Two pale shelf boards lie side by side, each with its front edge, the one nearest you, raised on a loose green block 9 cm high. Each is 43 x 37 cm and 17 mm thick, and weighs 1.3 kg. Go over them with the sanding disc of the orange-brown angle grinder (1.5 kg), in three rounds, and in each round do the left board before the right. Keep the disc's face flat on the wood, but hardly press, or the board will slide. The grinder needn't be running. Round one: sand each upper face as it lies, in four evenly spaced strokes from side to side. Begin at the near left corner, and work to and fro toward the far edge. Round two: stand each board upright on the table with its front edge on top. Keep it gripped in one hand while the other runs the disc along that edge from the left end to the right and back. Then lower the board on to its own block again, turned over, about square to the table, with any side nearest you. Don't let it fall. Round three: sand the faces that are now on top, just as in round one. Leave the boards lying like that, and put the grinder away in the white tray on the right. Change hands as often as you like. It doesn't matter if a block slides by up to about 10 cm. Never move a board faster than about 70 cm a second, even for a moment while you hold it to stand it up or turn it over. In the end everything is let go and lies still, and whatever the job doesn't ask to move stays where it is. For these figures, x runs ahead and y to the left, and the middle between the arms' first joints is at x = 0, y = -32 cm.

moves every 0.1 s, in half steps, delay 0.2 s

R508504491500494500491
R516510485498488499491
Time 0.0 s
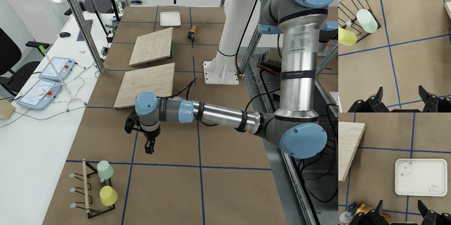C555 R512695714497600495496505600087 L481690338501600500520500598087

R522514477498484499491
R527516471495480497490
R530518466495478497500
R531518466495478497500
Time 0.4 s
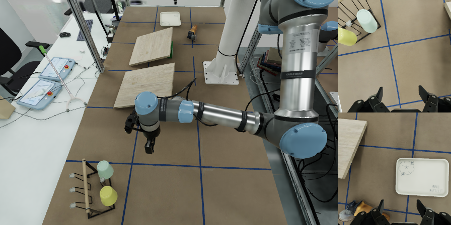C555 R513696712498600495492505600078 L481690338501600500520500598087

R531518466495476497500
R533518465495476497500
R526516469496480499500
R526516469496480499500
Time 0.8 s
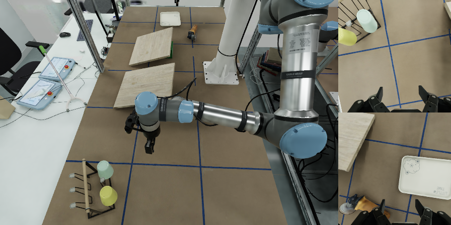C555 R517698709500600493483507598078 L481690338501600500520500598087

R528516469496480499500
R530516468495478497500
R532518467495478497500
R531518466495476497500
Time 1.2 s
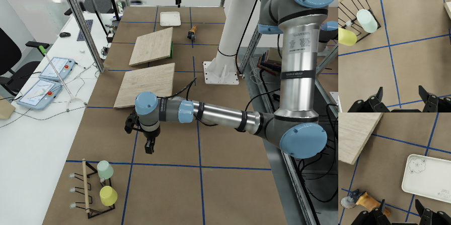C555 R520700705501600491475509596078 L481690338501600500520500598087

R530518468495478497500
R530518466495478497500
R531518466495478497500
R531518466495478497500
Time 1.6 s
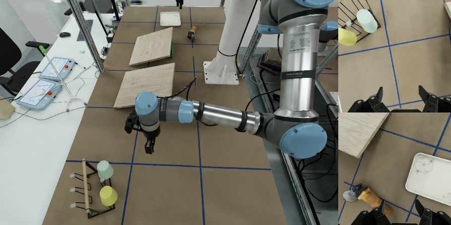C555 R524703701503599489466511593078 L481690338501600500520500598087

R533518465495478497500
R533518465495476497500
R530516468495478497500
R530516468495478497500
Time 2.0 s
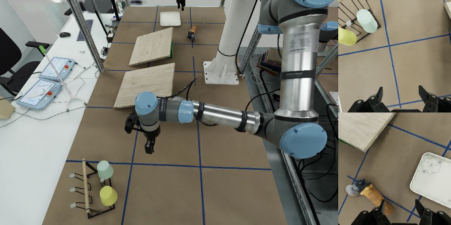C555 R528705697505599488458513590078 L481690338501600500520500598087

R530516468496478499500
R531518466496478499500
R533518465495476497500
R533518465495476497500
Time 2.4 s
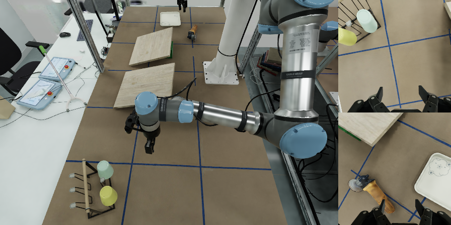C555 R531707694507599486450516585078 L481690338501600500520500598087

R530518468495478497500
R530518468495478497500
R532518467495478497500
R532518467495478497500
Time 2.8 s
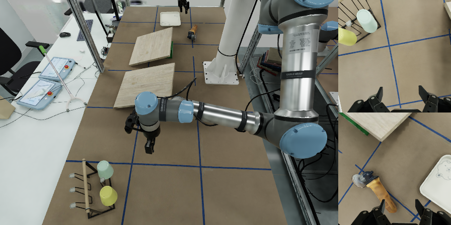C555 R535709690510598485442518580078 L481690338501600500520500598087

R534518467495476497500
R533518465495476497500
R530518468496478499500
R530520468496478499500
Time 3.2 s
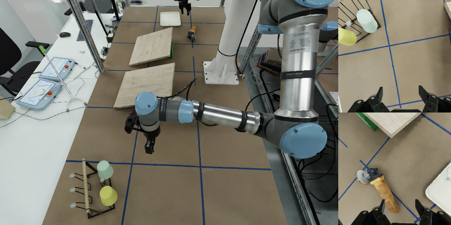C555 R539712686512598484435520574078 L481690338501600500520500598087

R531520470496476499500
R531522470495476497500
R531524470495474497500
R531526472495474497500
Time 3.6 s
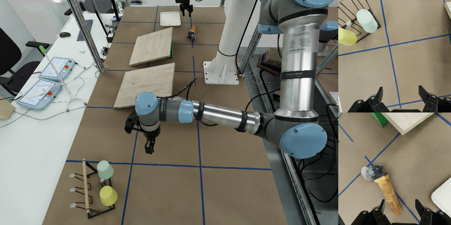C555 R543714681515598484428522566078 L481690338501600500520500598087

R527522477495480497500
R525524478495478497500
R523526480495478497500
R523528480495478497500
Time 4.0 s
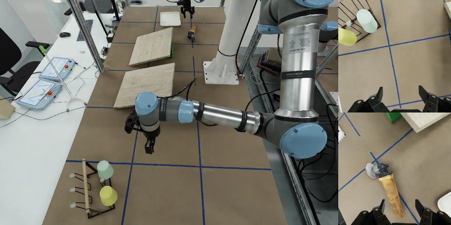C555 R546717679517597483423524559078 L481690338501600500520500598087

R521530481495478497500
R521528479495478497500
R518526482496480499500
R516526485496480499500
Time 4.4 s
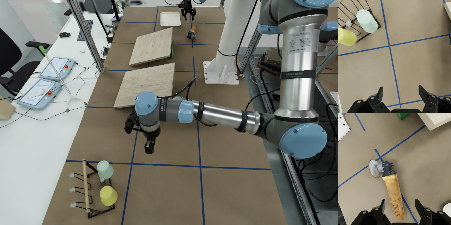C555 R549720676520597483418526551078 L481690338501600500520500598087

R513524488498482499500
R511522488498484499500
R510522491498486499500
R508520491498488499500
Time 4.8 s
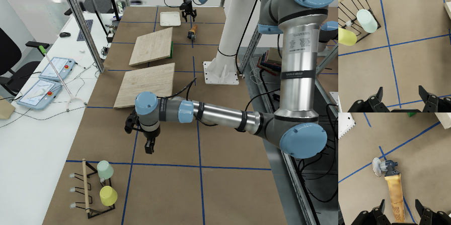C555 R551723675522596483415527544078 L481690338501600500520500598087

R508518491498488499500
R507516494498490499500
R507514494498490499500
R505514494498492499500
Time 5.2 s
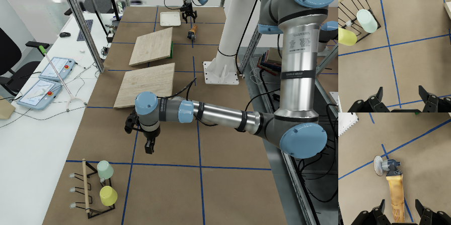C555 R552725674523596483413528540078 L481690338501600500520500598087

R505512494498492499500
R503510495498492501500
R503510495498494501500
R503508497498494501500
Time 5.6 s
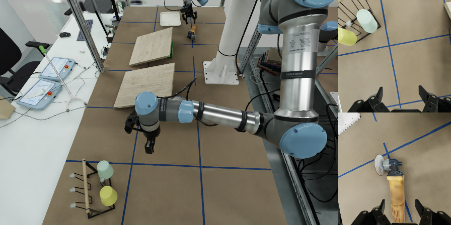C555 R552727673524596484412529537078 L481690338501600500520500598087

R501508498
R501508498500494500500
R501508498
R501508498499494498500
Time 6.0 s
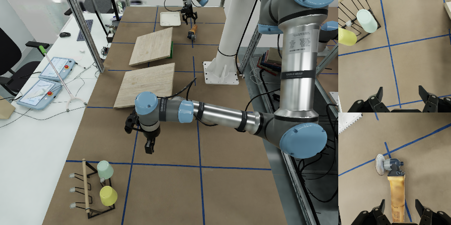C555 R553728673525596483411529534078 L481690338501600500520500598087

R501508498
R501508498498494499500
R503508497
R503508497
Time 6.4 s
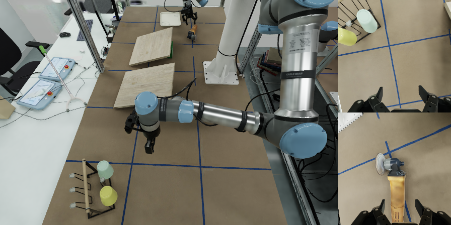C555 R553729673525595484410529533078 L481690338501600500520500598087

R503508497498496501500
R501506498
R501504498
hold
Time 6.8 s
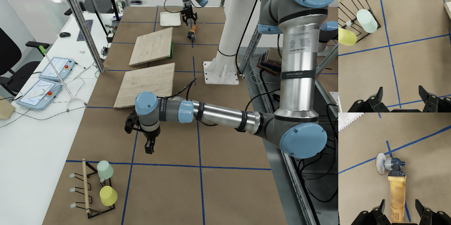C555 R553730673526595484410530531078 L481690338501600500520500598087

hold
hold
R503512497
R507522494
R510532491
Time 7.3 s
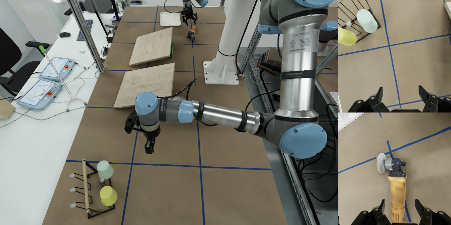C555 R554730673526595484409530530078 L481690338501600500520500598087

R510532491
R512534490
R512536492
R512536492
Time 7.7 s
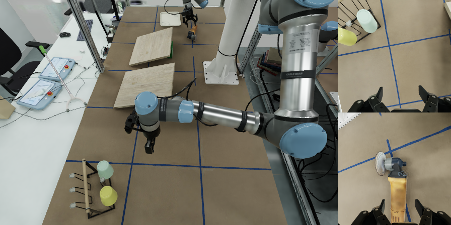C555 R555734672526595484409530530078 L481690338501600500520500598087

R512536492
R508528493
R507526494
R507524496
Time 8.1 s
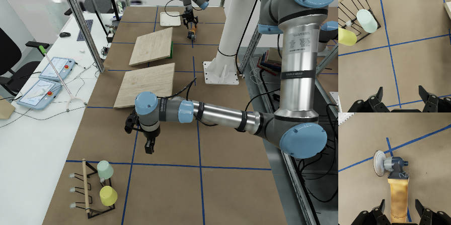C555 R556738671526595484409530530078 L481690338501600500520500598087

R505524496
R505524496
R505522496
R505520496
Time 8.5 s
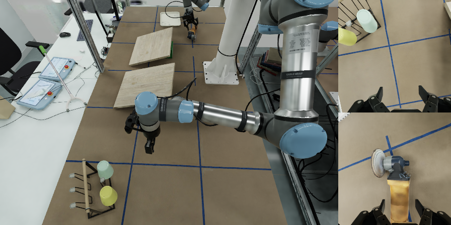C555 R557741670526595484409530530078 L481690338501600500520500598087

R505516496
R505516496500500500492
R503514497500500500492
R503514497500500500492
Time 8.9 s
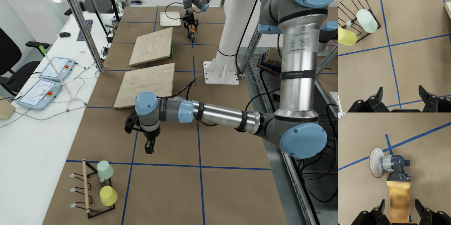C555 R558743670526595484409530530078 L481690338501600500520500598087

R503512497
R503512497
R502510499
R502510499
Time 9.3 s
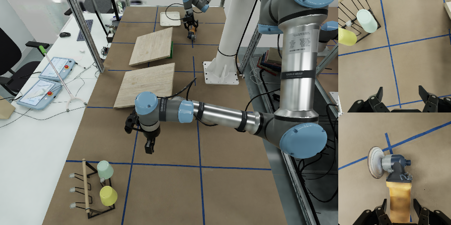C555 R558745669526595484409530530070 L481690338501600500520500598087

R502508499
R502508499
R501508498
R501508498
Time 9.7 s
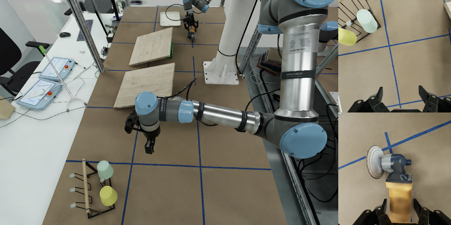C555 R558746669526595484409530530070 L481690338501600500520500598087

R501506498
hold
R500500500
R500498500
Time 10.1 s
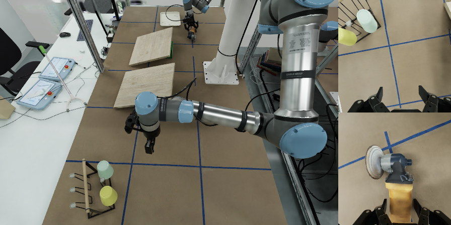C555 R558747669526595484409530530070 L481690338501600500520500598087

R500496500500500500460
R500494500500500500460
R500492500500500500460
R500490500
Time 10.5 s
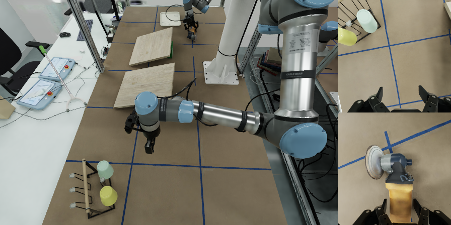C555 R558747669526595484409530530070 L481690338501600500520500598087

R501492502500500500460
R502492501499500498460
R502494499499500498460
R502494499499500498460
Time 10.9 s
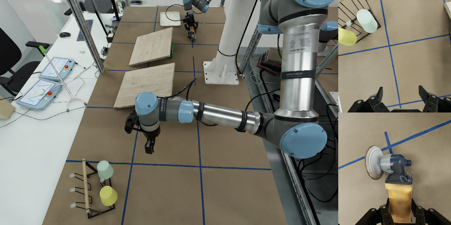C555 R558746669525595484409529530053 L481690338501600500520500598087

R502496499
R499496498
hold
R500486500501500502490 L502500508500496500500
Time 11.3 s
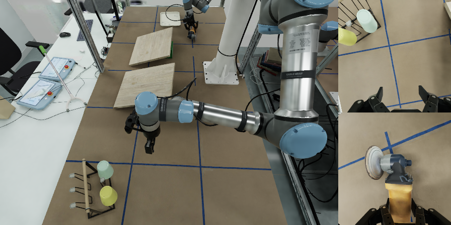C555 R558746669526595484409530530053 L481690338501600500520500598087

R500476500501500504490 L507500515498492501500
R500466500500498506490 L509498522499488502500
R498458501500498506490 L511498528499486502500
R498466501500498506490 L509498522499488502500
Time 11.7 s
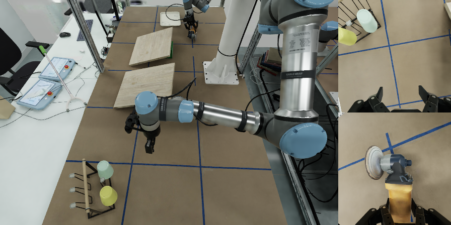C555 R559744669526595484409530530053 L481690339501600499518500598087

R496464495500498508490 L510498526499488502500
R495464491500498508490 L512498528497486503500
R495462485501498510490 L514498531497484503500
R495460483501498510490 L515498535497482503500
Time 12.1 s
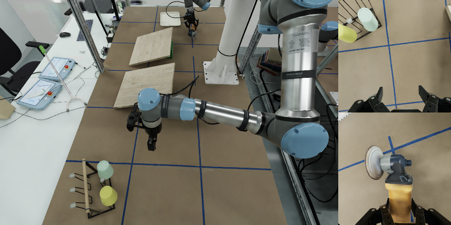C555 R558739668523596484408527529053 L482690342500600499513501599087

R494458481502498512490 L515498537497482503500
R494458481500498513490 L515498537497482503500
R495468485501500510490 L511498530498486501500
R494472479501500510490 L511500528498486501500
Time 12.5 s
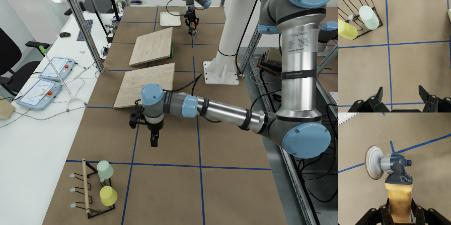C555 R558734666519597484407523528053 L484689346499600497506503600087

R492474473500498513490 L510500526498486501500
R490476467500498513490 L512500528497484503500
R491474463500498515490 L513498530497484503500
R490474459500498515490 L514498531497484503500
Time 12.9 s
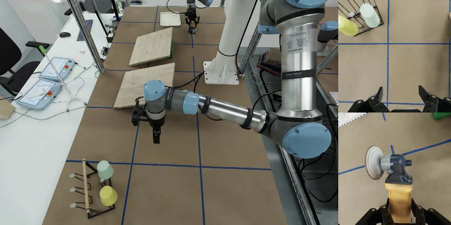C555 R557730664515598484406519528053 L485689349498600497500503600087

R490474459500498515490 L512498532497484503500
R489474457500498515490 L512498532499484502500
R488476460500498515490 L512498532499484502500
R487480458500498515490 L514498531499484502500
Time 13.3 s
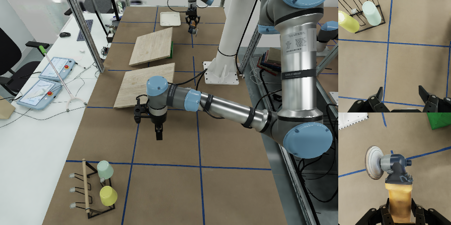C555 R556727659509598484405513527053 L487689353497600495493505600087

R487484458500498515490 L514498531497484503500
R489486455500498515490 L514498531497484503500
R488488453500498515490 L514498531497484503500
R488488453500498515490 L512498532497484503500
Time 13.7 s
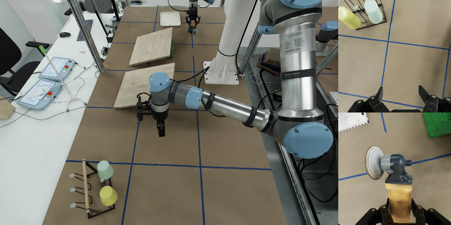C555 R555725654504599485404508526053 L488689357497600494486505599087

R488490452500498515490 L512498532497484503500
R488490452500498513490 L512498532499484502500
R488490453500498513490 L512498532498484501500
R488492452500498513490 L514498531498484501500
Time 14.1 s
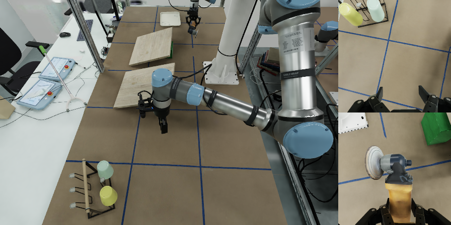C555 R553723649498599485403502525053 L490689361496600493479506598087

R487494450500498513490 L514498531496484501500
R484496448500498513490 L514498531497484503500
R484496448500498513490 L514498531497484503500
R486496448500498513490 L514498531497484503500
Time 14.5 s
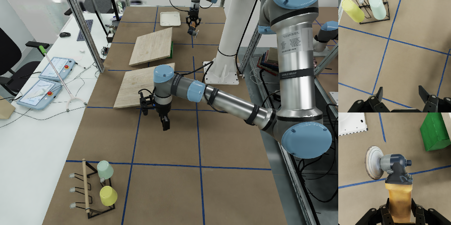C555 R552722643494599485403498524053 L491688364496600491473507596087

R486496448498498513490 L514498531499484502500
R486496448498498513490 L514498531499484502500
R486496448498498513490 L513498530499484502500
R486498448500498513490 L513498530497484503500
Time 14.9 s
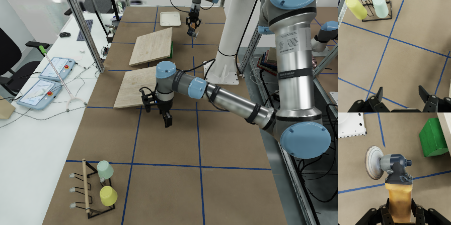C555 R551722637489598485403493523053 L493688368495599490466508594087

R486498448500498513490 L513498530497484503500
R486498448500498513490 L514498531497484503500
R486498448500498513490 L514498531497484503500
R486498448500498513490 L512498532496484501500
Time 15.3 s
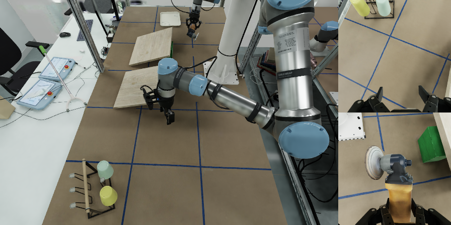C555 R549722632485598484403488522053 L494688372495599489460508591087

R486498448500498513490 L512498532498484501500
R486496448500498513490 L512498532498484501500
R486496448500498513490 L512498532499484502500
R486496448499498511490 L512498532497484503500
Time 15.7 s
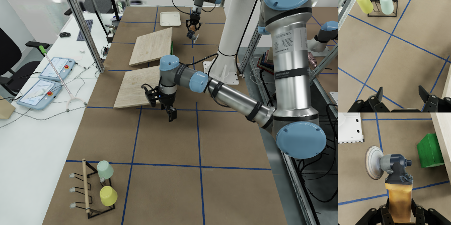C555 R548721626480597484404484521053 L496688375495599487454509588087

R486496448499498511490 L512498532497484503500
R486498448497498511490 L512498534497484503500
R486498446498498513490 L512498534497484503500
R486498446498498513490 L512498534499484502500
